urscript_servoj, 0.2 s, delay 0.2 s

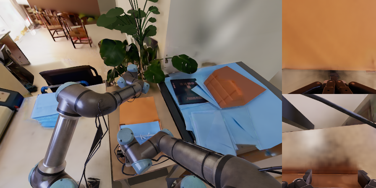R joints 124 -96 143 -137 -90 28, 194 10 40, 0 0 -100, -10 100 0, 88. L joints 58 -43 69 -116 -90 -37, 718 -8 16, -1 0 -100, -10 99 0, 0. Camera -54 -67 898, 67 0 -74, -2 -100 -2
servoj([2.1580, -1.6749, 2.4936, -2.3883, -1.5728, 0.4930]) # right
rq_move(0) # right
servoj([1.0169, -0.7423, 1.2010, -2.0251, -1.5757, -0.6532]) # left
rq_move(255) # left

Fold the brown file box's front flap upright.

servoj([2.1795, -1.8200, 2.4423, -2.1900, -1.5737, 0.5148]) # right
